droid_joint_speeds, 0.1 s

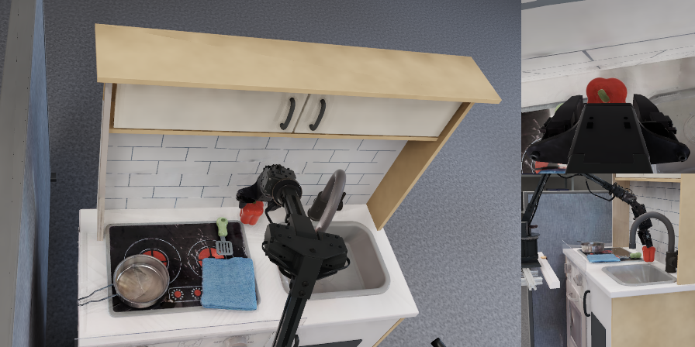R joints -13 26 3 6 41 -11, 416 -89 71, 34 -4 -94, -11 -99 0, 51. Camera -208 241 896, 62 -31 -72, -18 -95 25

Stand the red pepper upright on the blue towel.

[0.00, 0.10, -0.04, 0.00, -0.04, 0.00, 0.00]
